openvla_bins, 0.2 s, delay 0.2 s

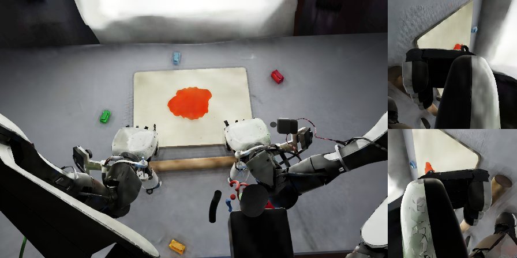R 95 75 1079, -61 38 70, 6 90 -44, 62, tips 41 117 71, 43 30 78, 27 74 5, 42 71 -8, 54 69 -23. L -96 87 1072, 20 41 89, -7 -90 43, 58, tips 1 -111 82, -1 -27 83, 20 -69 19, 39 -66 14, 58 -65 9. Camera 1013, 0 -45 -89

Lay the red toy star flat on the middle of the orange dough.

128 123 118 127 127 127 184 128 128 128 128 128 128 128 128 128 128 128 128 128 128 128 128 124 117 127 127 129 171 128 127 128 128 128 128 128 128 128 128 128 128 128 128 128
